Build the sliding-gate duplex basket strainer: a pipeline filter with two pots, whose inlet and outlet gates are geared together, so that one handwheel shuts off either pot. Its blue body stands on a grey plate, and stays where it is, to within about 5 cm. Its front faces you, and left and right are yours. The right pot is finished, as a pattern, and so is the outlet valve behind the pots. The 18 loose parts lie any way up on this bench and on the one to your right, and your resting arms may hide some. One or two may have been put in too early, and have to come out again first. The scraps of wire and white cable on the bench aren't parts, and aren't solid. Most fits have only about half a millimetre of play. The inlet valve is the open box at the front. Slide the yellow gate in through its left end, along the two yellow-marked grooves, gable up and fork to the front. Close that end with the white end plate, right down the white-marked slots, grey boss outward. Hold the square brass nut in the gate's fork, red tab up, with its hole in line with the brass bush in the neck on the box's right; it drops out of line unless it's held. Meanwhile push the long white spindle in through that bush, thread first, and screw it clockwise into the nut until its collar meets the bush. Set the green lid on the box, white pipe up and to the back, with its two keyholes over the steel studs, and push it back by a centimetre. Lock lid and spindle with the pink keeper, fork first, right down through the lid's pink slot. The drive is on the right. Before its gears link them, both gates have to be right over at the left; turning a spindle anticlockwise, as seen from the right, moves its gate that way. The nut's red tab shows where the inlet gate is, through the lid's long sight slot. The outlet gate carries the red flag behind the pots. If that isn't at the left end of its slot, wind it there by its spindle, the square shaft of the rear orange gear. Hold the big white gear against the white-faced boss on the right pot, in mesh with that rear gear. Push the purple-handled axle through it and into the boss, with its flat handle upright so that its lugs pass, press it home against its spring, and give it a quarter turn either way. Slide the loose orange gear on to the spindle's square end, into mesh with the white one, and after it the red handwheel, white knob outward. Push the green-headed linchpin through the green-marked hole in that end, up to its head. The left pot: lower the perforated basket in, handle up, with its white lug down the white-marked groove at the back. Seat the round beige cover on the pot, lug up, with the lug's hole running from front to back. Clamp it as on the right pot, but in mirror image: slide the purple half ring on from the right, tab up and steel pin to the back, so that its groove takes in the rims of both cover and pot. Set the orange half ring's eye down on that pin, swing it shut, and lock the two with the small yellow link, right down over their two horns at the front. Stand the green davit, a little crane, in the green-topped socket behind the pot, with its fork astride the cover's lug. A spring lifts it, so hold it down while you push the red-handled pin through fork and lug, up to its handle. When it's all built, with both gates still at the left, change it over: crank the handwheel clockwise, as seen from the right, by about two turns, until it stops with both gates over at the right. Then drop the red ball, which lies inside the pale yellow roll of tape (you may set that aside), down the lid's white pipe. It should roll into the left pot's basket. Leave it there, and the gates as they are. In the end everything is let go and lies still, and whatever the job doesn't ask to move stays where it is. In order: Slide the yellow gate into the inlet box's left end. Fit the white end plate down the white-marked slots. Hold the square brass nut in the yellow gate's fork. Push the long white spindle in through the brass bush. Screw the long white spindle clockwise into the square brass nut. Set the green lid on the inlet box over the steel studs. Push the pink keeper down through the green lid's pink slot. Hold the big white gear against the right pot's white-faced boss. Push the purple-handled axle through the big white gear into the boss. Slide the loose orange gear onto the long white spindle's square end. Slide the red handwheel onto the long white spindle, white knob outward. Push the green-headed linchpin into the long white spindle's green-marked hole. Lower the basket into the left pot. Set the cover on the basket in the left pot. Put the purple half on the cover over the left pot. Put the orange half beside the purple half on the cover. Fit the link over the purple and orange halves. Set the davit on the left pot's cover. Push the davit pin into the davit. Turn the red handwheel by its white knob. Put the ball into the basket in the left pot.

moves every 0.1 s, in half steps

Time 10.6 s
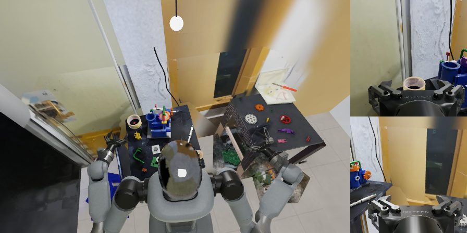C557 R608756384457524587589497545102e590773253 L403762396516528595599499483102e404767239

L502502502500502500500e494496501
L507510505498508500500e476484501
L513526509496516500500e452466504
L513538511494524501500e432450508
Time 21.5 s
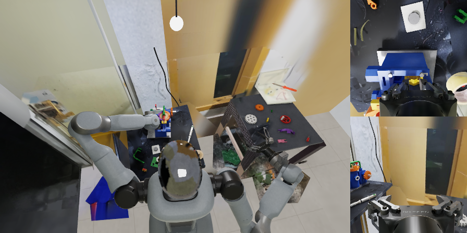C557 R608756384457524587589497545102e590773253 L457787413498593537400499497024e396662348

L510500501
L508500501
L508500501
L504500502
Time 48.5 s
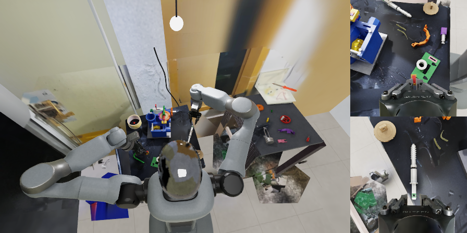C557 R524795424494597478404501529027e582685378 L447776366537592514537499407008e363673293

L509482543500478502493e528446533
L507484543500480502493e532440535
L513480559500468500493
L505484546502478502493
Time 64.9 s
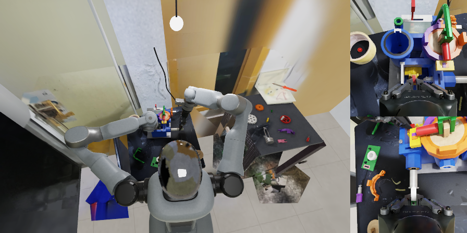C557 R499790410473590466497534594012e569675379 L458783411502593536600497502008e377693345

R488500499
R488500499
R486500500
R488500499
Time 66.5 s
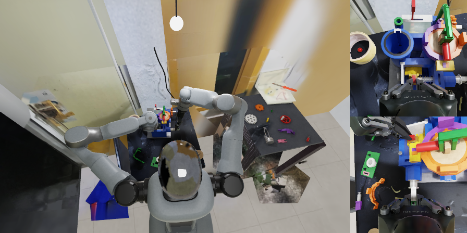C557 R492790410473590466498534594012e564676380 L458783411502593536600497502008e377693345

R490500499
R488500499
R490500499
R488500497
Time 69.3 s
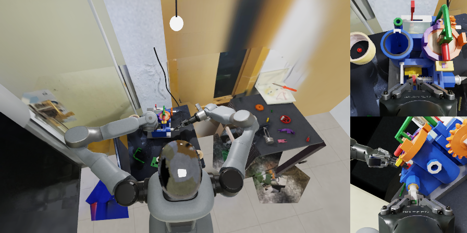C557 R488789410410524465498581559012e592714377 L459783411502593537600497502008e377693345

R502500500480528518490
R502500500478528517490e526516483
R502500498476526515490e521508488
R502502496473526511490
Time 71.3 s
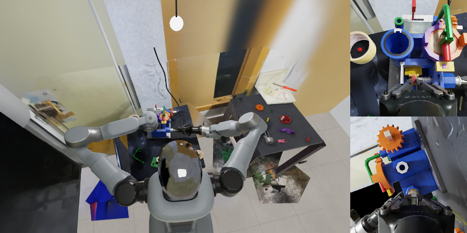C557 R487789410400503506501592462012e599711374 L458784411502593536600497502008e377693345

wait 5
R500498498498498500514
R500498498498498500514
R500500500500500500511
R500500500
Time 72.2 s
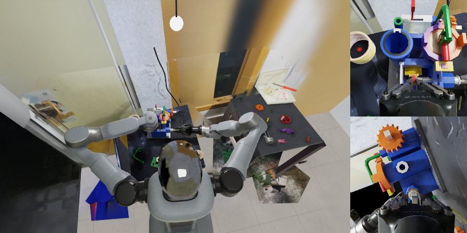C557 R487788410400503506501592461024e599710374 L459783410502593536600497502008e377693345

hold
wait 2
R510500499502496502508
R520500496504492504508
R522504499504494504506
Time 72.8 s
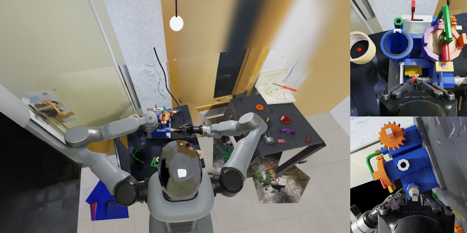C557 R489788409400501502500593463031e599711374 L459783411502593536600497502008e377693345

R516504502504496502500
R512502501e483492510
R512500501502496502500e478488515
R510504497504494500500
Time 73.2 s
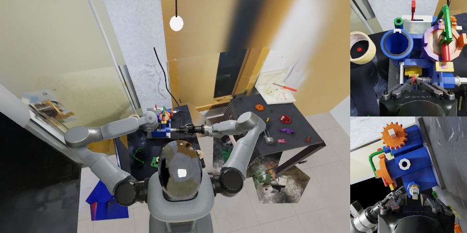C557 R492788409400499500500594465032e597711375 L459783411502593536600497502008e377693345

R506504499
R502502500526498501500
R502502500550500500500
R502502504557502502500
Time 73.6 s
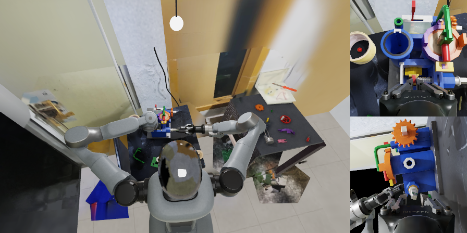C557 R493788409400500499500599490032e598711375 L459783411502593536600497502008e377693345

R500500500557500502500
R500500500557500502500
R500500500557500502500
R500502500558500499500
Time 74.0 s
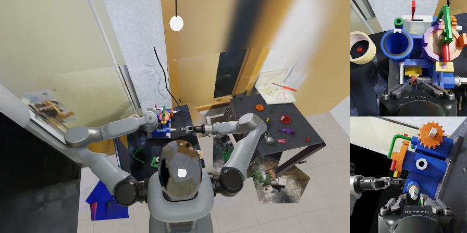C557 R493788409400500499499596528032e599712374 L459783411502593536600497502008e377693345

R500500500559500501500
R500500502557500502500
R500502500556500500500
R502504502558502499500
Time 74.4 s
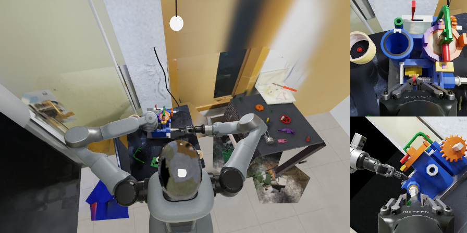C557 R493788409400500498499571571032e600713373 L459783411502593536600497502008e377693345

R500500502559502501500
R500500500557500502500
R500500500556500500500
R498502500532500500489
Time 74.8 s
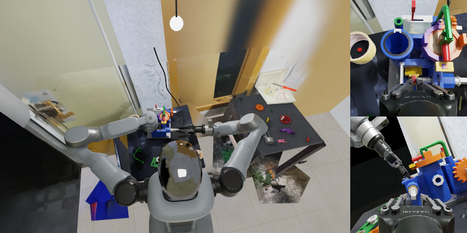C557 R493788410400500499499539592032e600712373 L459783411502593536600497502008e377693345

R498500498506500499489
R498502498500500500493
hold
hold
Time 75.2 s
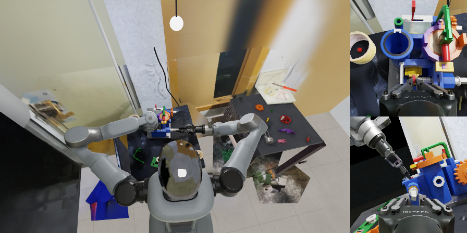C557 R493788410400500499499536593022e600712373 L459783411502593536600497502008e377693345

hold
hold
R500502500500500500478
R500502500500500500478
R500500500500498500488
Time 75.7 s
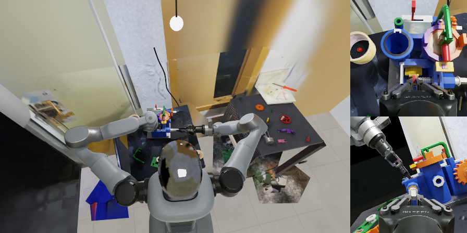C557 R493788410400499499499536593012e600712373 L459783411502593536600497502008e377693345

R500500498500498500489
R498500498500500500489
R498500498500500500489
R498502498484500500490
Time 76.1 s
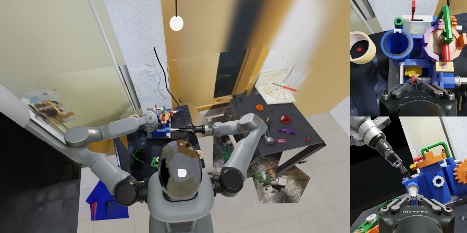C557 R493788410400499499499538592012e600713373 L459783411502593536600497502008e377693345

R498502498468500500490
R500500498462500498490e509506493
R500500498462500498490e507504495
R500500498462500500490
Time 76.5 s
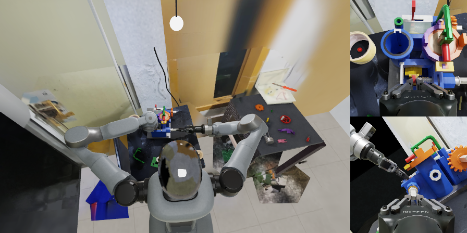C557 R492788410400500499499562579012e601713373 L458783411502593536600497502008e377693345

R500502498464500500490
R500500498464498500490
R500500498462498500490
R498500498464500500490
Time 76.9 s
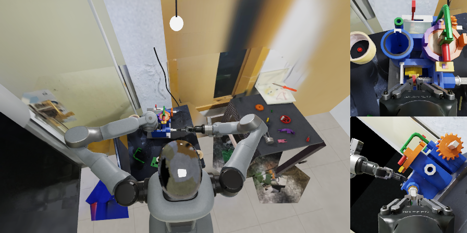C557 R493788410400500499499581559012e600713373 L458783411502593536600497502008e377693345

R498500496464500500490
R498500496462498498490e489492507
R498500496462498498490e487490508
R498500496464498500490
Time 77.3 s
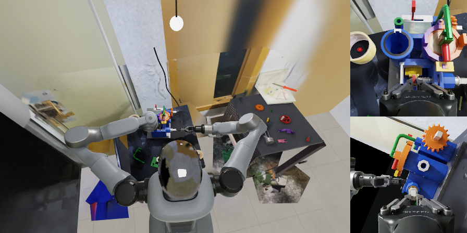C557 R492788410400500499500594534012e599713374 L458783411502593536600497502008e377693345

R500500496464498500490
R498500496464498500490
R498500496464500500490
R498498496462498498490
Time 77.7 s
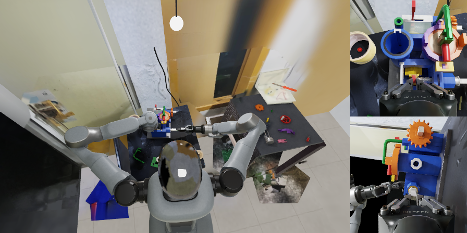C557 R492788410400499499499600506012e598712374 L458783411502593536600497502008e377693345

R498498496462498498490
R498498496464498500490
R496498496464500500490
R496498496464498500490
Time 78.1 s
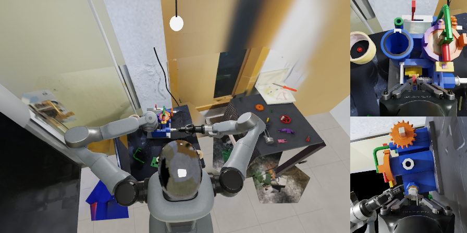C557 R492788409400500499500598482012e597712375 L459783411502593536600497502008e377693345

R498498496464498500490
R498498496478498499490
R498498496
R498498496
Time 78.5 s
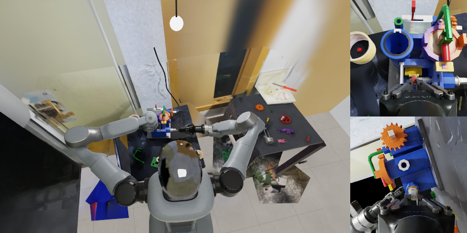C557 R492788409400500499500594466012e596711375 L459783411502593536600497502008e377693345

R498498496
R498498496
R498498496
R498498496
R498498496
R498498498500500502514
R498498498500500502514
R498498498500500502511
hold
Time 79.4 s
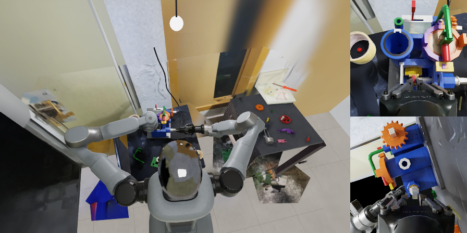C557 R492787409400499498500594466024e596711375 L459783411502593536600497502008e377693345

R502504502
R502504502
R502504502
R502502504516502498508
R502500504532502498508
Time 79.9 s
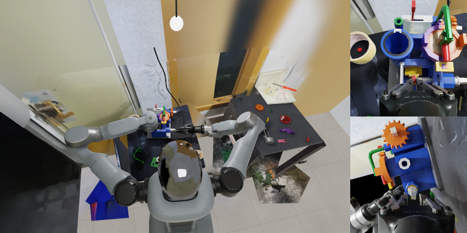C557 R492788409400500499500596471027e596711375 L459783411502593536600497502008e377693345

R502496502536500502506
R500496502536500502500
R502500504536502500500
R502500504536504500500
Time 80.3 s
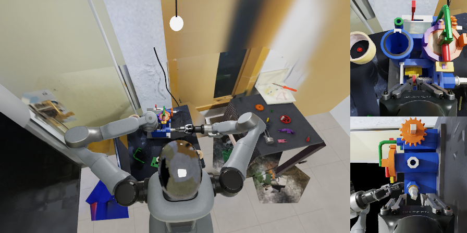C557 R492788409400500499500600502032e598712375 L459783411502593536600497502008e377693345

R502498502534502502500 Le498514500
R502500500534502502500 Le498514500
R502500504536502500500
R502500502536502500500
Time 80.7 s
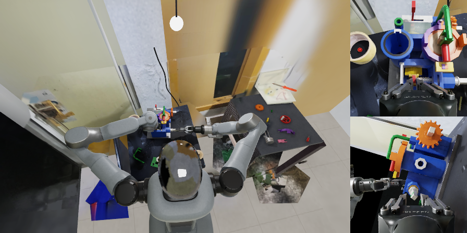C557 R492788409400500500499596529032e599712374 L459783411502593536600497502008e376694345

R500498502536502502500
R502500502534502502500
R502502502534500500500
R502500502536500500500
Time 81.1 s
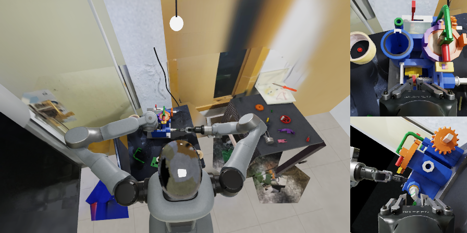C557 R492788409400499500499587550032e599713374 L459783411502593536600497502008e376695345

R502500504536502500500
R502502504536502500500
R502502502536500500500
R500500504536500500500
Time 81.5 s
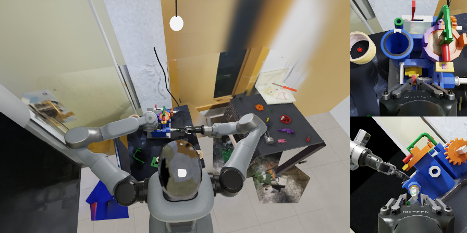C557 R492788409400499499498567574032e599713373 L459783411502593536600497502008e376695345

R501500506536500498500
R500500504536500498500
R500500504536500498500
R500500502536500498500
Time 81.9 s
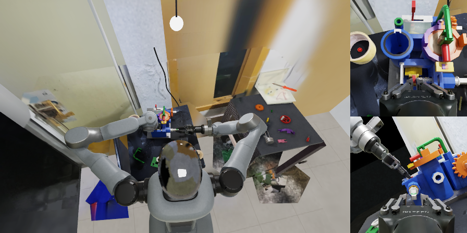C557 R492788409400500498499544590032e599712374 L458783411502593536600497502008e376695345

R500498502536498496500 Le498510500
R500500502536498496500 Le498512500
R500498502536500496500e515494490
R500500500536500494500e539510473
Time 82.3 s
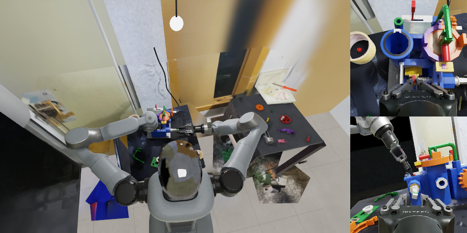C557 R492789409400504497498522598032e599710374 L459783411502593536600497502008e376696345

R501494506536502496500
R501492508534502496500
R500492504534502496500
R501492506536504496500e540518465
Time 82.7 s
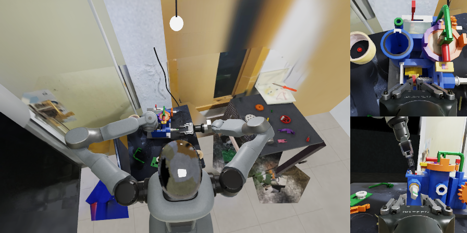C557 R492789409401511499498491600032e609713367 L459783411502593536600497502008e376696345

R500492504534504496500
R500492502534504496500
R498494502534504496500
R500494502534504496500
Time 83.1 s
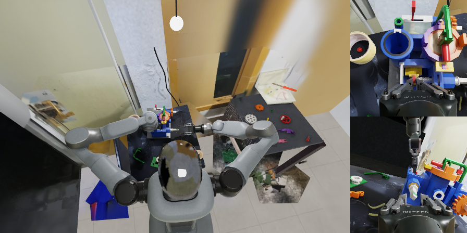C557 R492789410401515504499469595032e614715362 L459783411502593536600497502008e376696345

R500494500536502496500
R500494502536504496500
R498494502534504498500
R500496498534504498500
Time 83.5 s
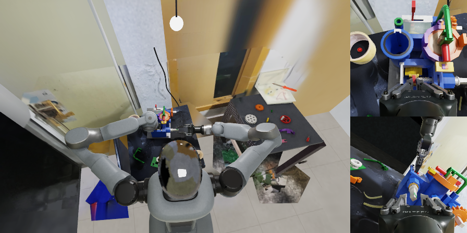C557 R492788410402516510498441581032e617715358 L459783411502593536600497502008e376696345

R500498500534504498500
R500496500534504500500e504494496
R500496500518504500500e498488504
R502500498
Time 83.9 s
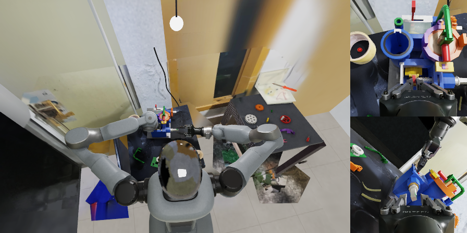C557 R492788410402515515499428569032e618715357 L459783411502593536600497502008e376696345

hold
hold
hold
R500500502516502500500
R500500502532502500500
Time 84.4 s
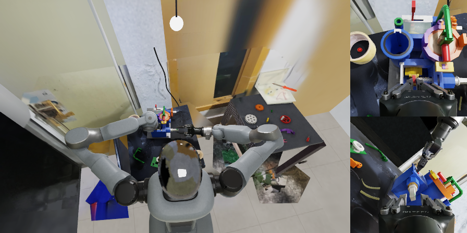C557 R492788411402515516499424565032e619715357 L459783411502593536600497502008e376696345

R500500498534502500500
R500498500534502500500e491490511
R500496500534502502500e486484520
R497502494536500500500
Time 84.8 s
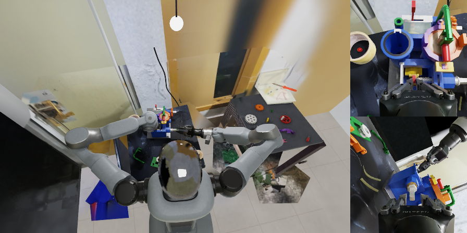C557 R492787411403509521500408539032e618715358 L459783411502593536600497502008e376696345

R500502496520500500489
R500502498504500500489e495496507
R500498502500500500492e495494507
hold
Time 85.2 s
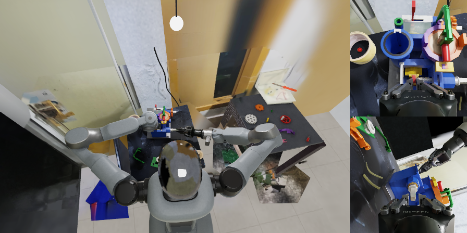C557 R492787410403508521500406534022e617715358 L459783411502593536600497502008e376696345

hold
hold
hold
R498500500500500500479
R500500500500500500479
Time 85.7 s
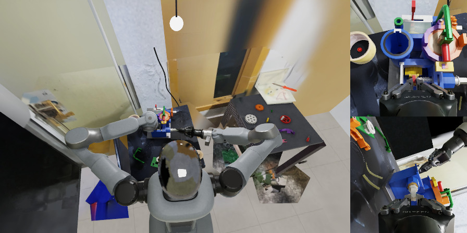C557 R492787410403508521500406534012e617715358 L459783411502593536600497502008e376696345

R500500500500500500489
R500500500500502500489
R500500500500502500489
R500500500484500500490
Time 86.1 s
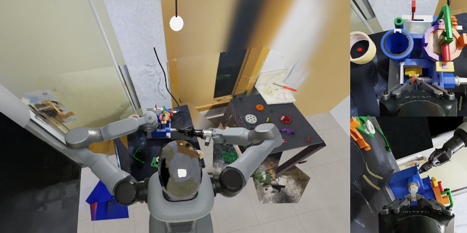C557 R492787410403508522500406534012e617715358 L458783411502593536600497502008e376696345

R500500502470500499490
R500498500466500500490e482462520
R500500500466500500490e479458525
R500500500466498498490
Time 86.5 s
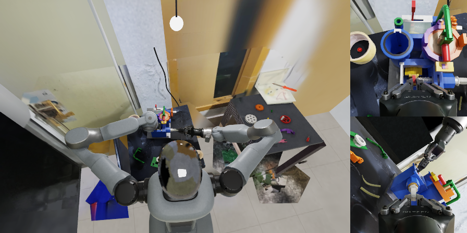C557 R492788410403514519500420560012e614709362 L459783411502593536600497502008e376696345

R500500500466498498490
R500500500468500498490
R500500500466500500490
R500500500466500500490
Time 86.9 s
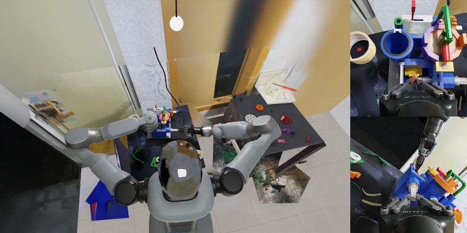C557 R492788410403518515500439579012e612704364 L459783411502593536600497502008e376696345

R500500500466498498490
R500500500466498498490e506504495
R500500500468498500490e515516488
R500500500466500500490
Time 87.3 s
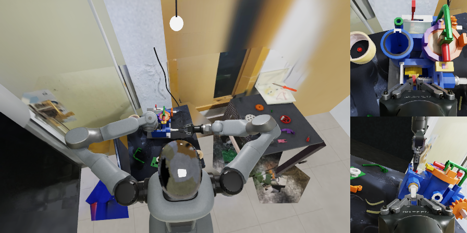C557 R492788410403522508499462592012e611704365 L459783411502593536600497502008e376696345

R500500500466500500490
R500500500466500500490e509520493
R500500500466500498490e515530488
R500500500464500500490
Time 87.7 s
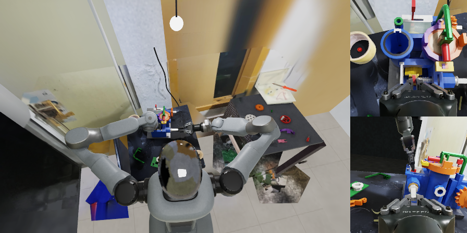C557 R491788410403524502500488599012e611706364 L459783410502593536600497502008e376696345

R500500500464498500490
R500500500466498500490
R500500498466500500490e494514505
R498500498466500500490e493512507
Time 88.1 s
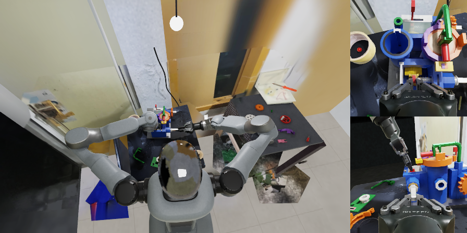C557 R491788410403524496500515599012e610708366 L459783410502593536600497502008e376696345

R498500498466498500490
R498500498464498500490
R498502498464500500490
R498500498466500500490
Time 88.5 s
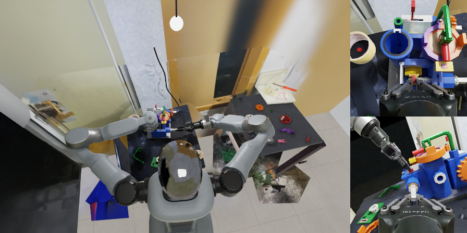C557 R491788410403522490500541591012e607709368 L459783410502593536600497502008e376696345

R498500498466498500490e474498519
R500500498464498500490e470496522 L500500500498498500514
R500500498464498498490 L500502500498498500511
R500500498464498500490 L502500500500500498508
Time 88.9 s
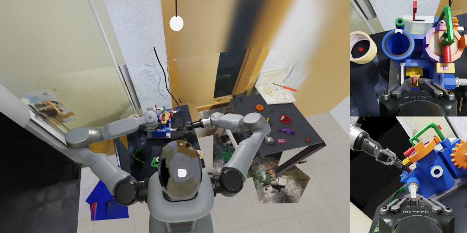C557 R491788409403519484500564577012e603710371 L458783411502593536600497503017e376696345

R498500498466498500490 L504502498
R498500498480500500490 L504502496
L506502495
Re494496505 L506502495
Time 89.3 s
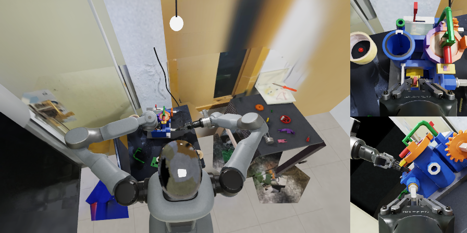C557 R491788409403517482500573569012e601711373 L458783411502593536600497503017e376696345

Re494494505 L506502495
L506504495
L506504495
L504502496
L504502496
L504502496
L504502496
L504502496
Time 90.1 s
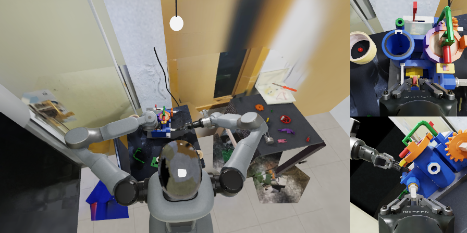C557 R491788409403517482500573569012e600711373 L458783411502593536600496503017e376696345

L504502496
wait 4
R498500498
R496500498
R494500499
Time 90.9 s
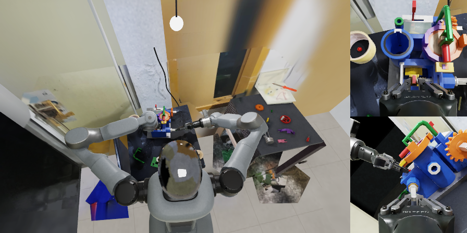C557 R491788409403517482500573569012e600711373 L459783411503593536600496503017e376696345

R492500499
R492500499e483488510
R492500499e481486512
R494500499
